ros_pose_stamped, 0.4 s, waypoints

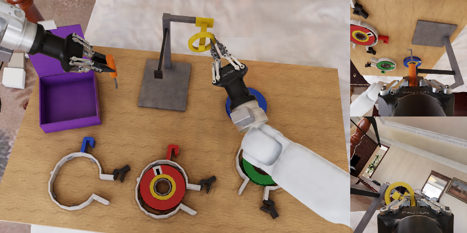R 725 -34 364, 84 51 18, 37 -78 49, 10. L 596 201 372, 17 -77 -62, 98 21 0, 17. Camera 151 -32 1072, 44 7 -90, 17 -99 0
right_pose: {position: {x: 0.7253, y: -0.0339, z: 0.3643}, orientation: {x: -0.550, y: -0.328, z: -0.768, w: 0.009}}
right_gripper: {position: 0.0104}
left_pose: {position: {x: 0.5965, y: 0.2007, z: 0.3716}, orientation: {x: 0.564, y: 0.701, z: -0.276, w: 0.340}}
left_gripper: {position: 0.0168}

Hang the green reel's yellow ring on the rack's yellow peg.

right_pose: {position: {x: 0.7679, y: -0.0289, z: 0.3622}, orientation: {x: -0.549, y: -0.327, z: -0.769, w: 0.005}}
right_gripper: {position: 0.0000}
left_pose: {position: {x: 0.5965, y: 0.2008, z: 0.3716}, orientation: {x: 0.565, y: 0.700, z: -0.276, w: 0.339}}
left_gripper: {position: 0.0000}
